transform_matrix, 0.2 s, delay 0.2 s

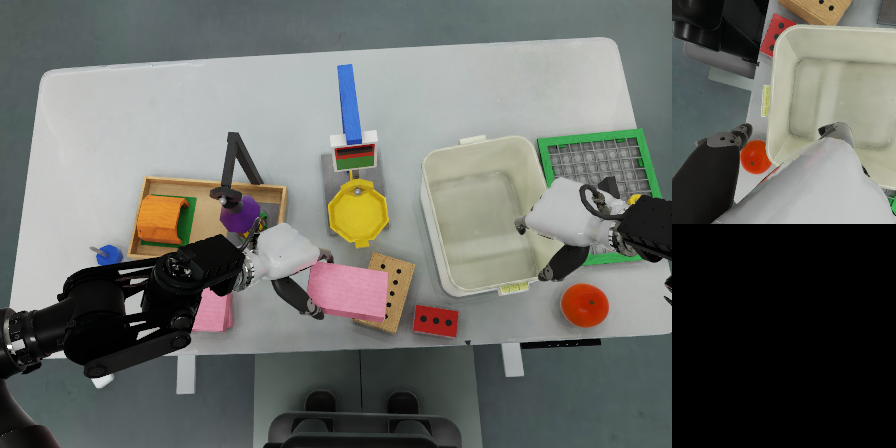R 341 -262 132, -18 9 -98, 95 28 -15, 60, tips 42 85 228, 50 164 224, 11 109 168, -6 123 161, -22 138 155. L 297 69 73, -31 -37 -87, 95 -15 -28, 74, tips -55 73 231, -64 169 223, -16 105 170, 1 120 164, 17 134 159. Camera 160 -10 869, 29 5 -96, 1 -100 -5
right matrix: -0.262 0.947 -0.184 0.341 0.956 0.281 0.089 -0.262 0.136 -0.153 -0.979 0.132; gripper: 0.060; thumb: 0.042 0.085 0.228; index: 0.050 0.164 0.224; middle: 0.011 0.109 0.168; ring: -0.006 0.123 0.161; little: -0.022 0.138 0.155
left matrix: 0.030 0.949 -0.313 0.297 0.917 -0.151 -0.370 0.069 -0.399 -0.276 -0.875 0.073; gripper: 0.074; thumb: -0.055 0.073 0.231; index: -0.064 0.169 0.223; middle: -0.016 0.105 0.170; ring: 0.001 0.120 0.164; little: 0.017 0.134 0.159

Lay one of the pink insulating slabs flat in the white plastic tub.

right matrix: -0.261 0.948 -0.184 0.341 0.956 0.281 0.089 -0.262 0.136 -0.153 -0.979 0.132; thumb: 0.042 0.084 0.228
left matrix: 0.032 0.941 -0.337 0.296 0.921 -0.159 -0.355 0.054 -0.387 -0.300 -0.872 0.071; gripper: 0.057; index: -0.065 0.170 0.223
